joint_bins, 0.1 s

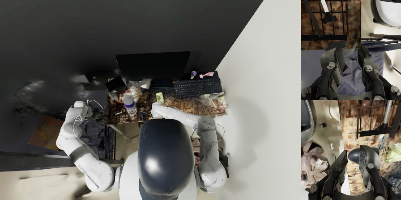R joints -15 -74 -2 -80 -37 -23 70, 424 -1 85, 14 11 -98, 99 7 15, 22. L joints 2 -40 45 -47 71 -52 44, 408 415 73, -4 -50 -87, -99 -7 9, 21. Camera 63 23 1266, 39 0 -92, -1 -100 -1

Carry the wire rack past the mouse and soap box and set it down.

130 131 130 120 131 130 133 46 121 133 132 123 130 127 128 46
